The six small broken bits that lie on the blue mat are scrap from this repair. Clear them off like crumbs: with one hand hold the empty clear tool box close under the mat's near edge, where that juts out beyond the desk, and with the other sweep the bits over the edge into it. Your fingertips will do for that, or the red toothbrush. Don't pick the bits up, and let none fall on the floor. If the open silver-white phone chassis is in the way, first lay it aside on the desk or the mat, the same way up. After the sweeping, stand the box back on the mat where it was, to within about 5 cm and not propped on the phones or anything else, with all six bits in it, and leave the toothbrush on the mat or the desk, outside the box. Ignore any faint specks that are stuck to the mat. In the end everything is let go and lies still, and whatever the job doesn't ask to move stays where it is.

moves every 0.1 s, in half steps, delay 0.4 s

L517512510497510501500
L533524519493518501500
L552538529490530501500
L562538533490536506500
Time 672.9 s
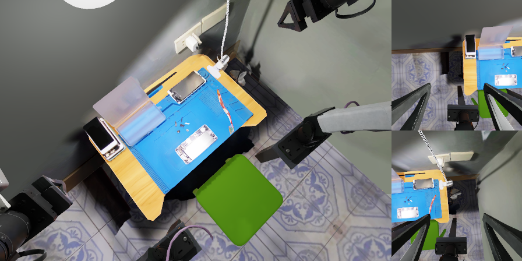C574 R564597356469588536580504559090 L428595244471589534576501565089

L553528528492532507500
L553526528493532508500
L551530531492534509500
L549530527492530507500
L551532528492532507500
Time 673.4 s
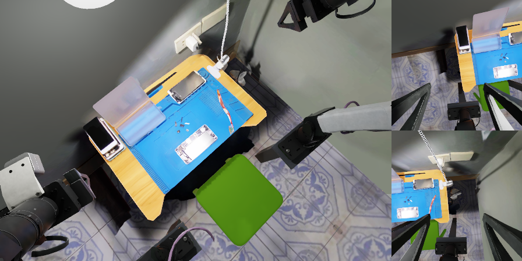C574 R564597356469588536580504559090 L435602248478592532584502554089

L551532531492532507500
L548534529492530507500
L550536530490532506500
L550540533490534506500
L547540531490530506500
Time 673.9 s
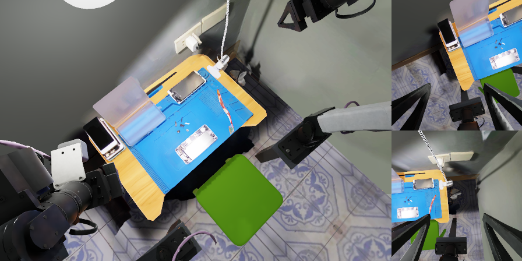C574 R564597356469588536580504559090 L447609253483594530594506534089

L550542533488532505500
L552542534488534505500
L547540531491530504500
L551544531489532503500
L553544532488534505500
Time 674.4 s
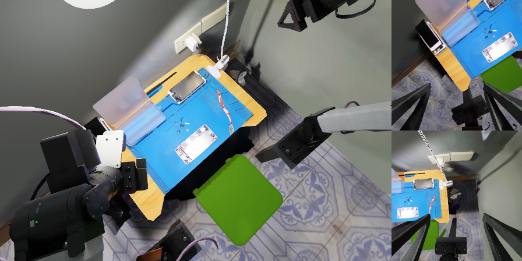C574 R564597356469588536580504559090 L460618260489596527599509509089

L551538531489532503500
L553542532489534503500
L555542533489536503500
L551538528491532504500
L555538533489534503500
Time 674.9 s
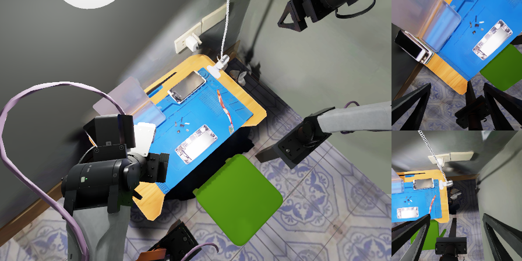C574 R564597356469588536580504559090 L469625265493597522599510489089

L557536537491536504500
L553530537492534502500
L556532539492536502500
L558530540492536502500
L555526538493534501500
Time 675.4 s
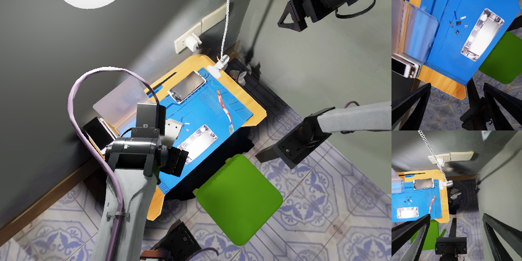C574 R564597356469588536580504559090 L481635271496599513593509465089

L558532535490536501500
L559536533490538501500
L554532530490534501500
L549540523490532501500
L539540517491528500500
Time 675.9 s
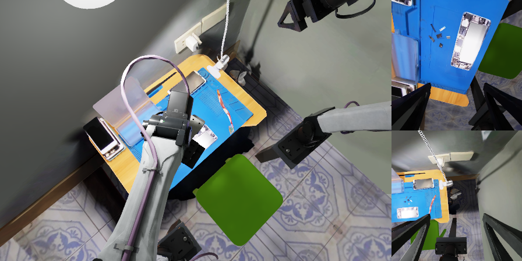C574 R564597356469588536580504559090 L491643277496600508584507446089

L533540514491524500500
L526530510492520498500
L521526507495514497500
L516522504497508496500
L514524503499506497500
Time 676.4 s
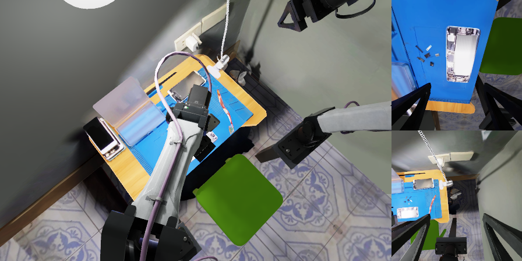C574 R564597356469588536580504559090 L500652283496600503571505430089

L513526498
L512530491494504499500
L511532488491504500500
L510532487491502500500
L510532487492502498500
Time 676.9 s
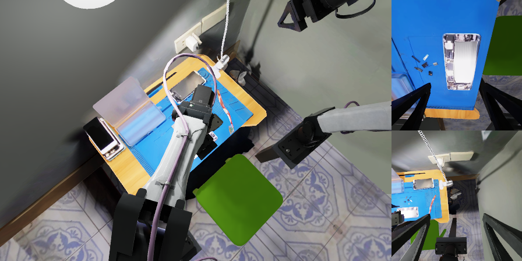C574 R564597356469588536580504559090 L502656286496600503567505426089

L508524486492502498500
L508518486492502498500
L506514485494502499500
L506512485491502500500
L505512482491502500500
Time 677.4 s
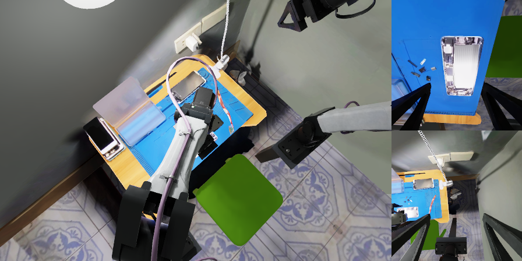C574 R564597356469588536580504559090 L503659286496600504567505426089

L507510483491502500500
L506510485491502500500
L506510485491502500500
L506510485491502500500
L506510485491502500500
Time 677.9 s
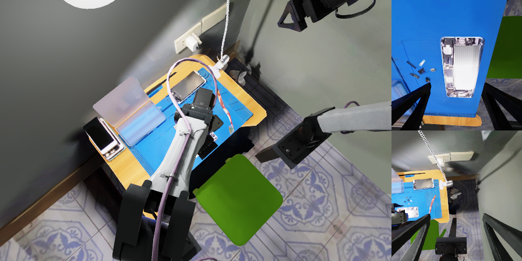C574 R564597356469588536580504559090 L503660286497600504567505426089

L506510485491502500500
L506508485493502501500
L504502489
L502498492
L498498495
L498498495
L498498495
L498498495
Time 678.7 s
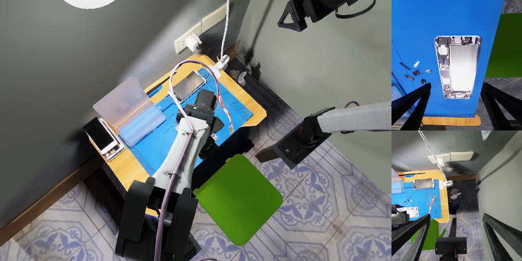C574 R564597356469588536580504559090 L504662285496600502566504425089

L498498495
L498498495
L500498496
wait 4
L500506500
L498516499
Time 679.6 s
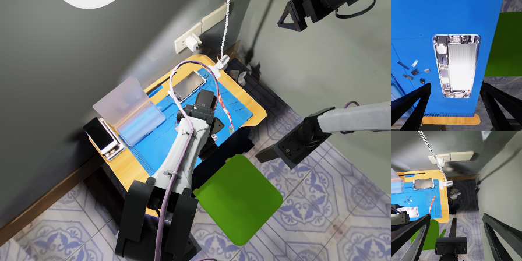C574 R564597356469588536580504559090 L504662284496600500566503425089

L497526501
L497534501
L498534503
L499530506
L499526506
L499526506
L499526506
L499524506
L499522506
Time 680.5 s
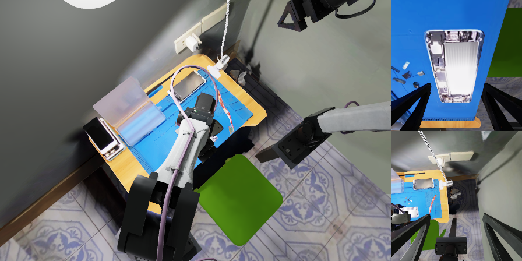C574 R564597356469588536580504559090 L504666284496600499566502425089

L498518503
L498514503
L498512503
L498510503
L498510503
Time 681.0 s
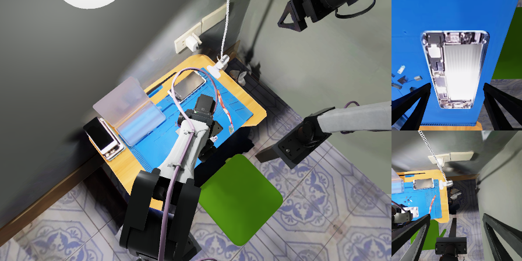C574 R564597356469588536580504559090 L504669284496600500566503425089

L496510503
L498510503
L498510503
L498510503
L498510503
L496510503
L497508501
L497506501
L497504501
L497504501
L497504501
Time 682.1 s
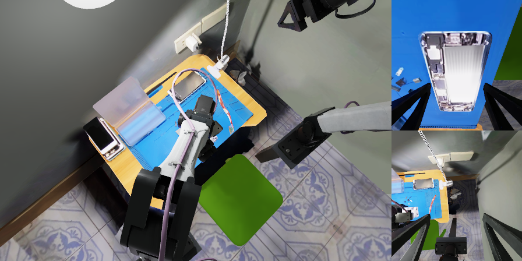C574 R564597356469588536580504559090 L504670284496600500566503425089

L497504501
L497504501
L497504501
L498504499
L499504497
L499504497
L499504497498500499478
L498504499498500499478
L498504499500500500488
L498504499500500500493
L498504499500500500493
L499504497500500500493
L499504497
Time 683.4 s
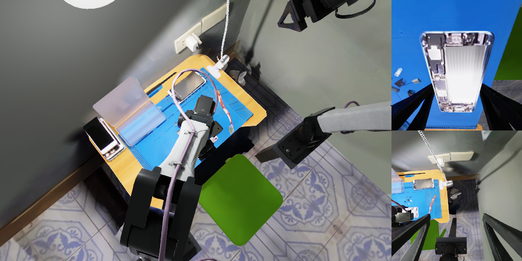C574 R564597356469588536580504559090 L504670284497600500566502425075

L498504499
L498504499
L499504497
L499504497
L498504499
L498504499
L498504499
L499504497
L499504497
L499504497
L499504497
L498504499
L497486498
L497468498500498500490
L491452495500488500490
L485434494500480500490
L473424487500464500490
L463418488504452500490
L457426492507442499490
L454440483507440499490
L454458476503438499490
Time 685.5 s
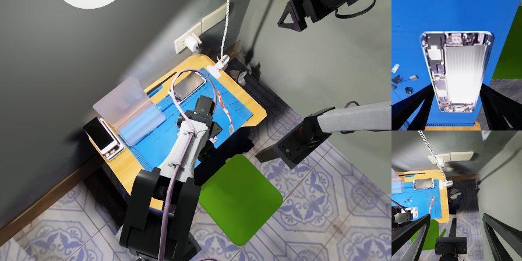C574 R564597356469588536580504559090 L503669282496600498569501427075

L455468475500438500490
L456468480503438499490
L456468480504436500490
L456468480506436501490
L458470485509438500490
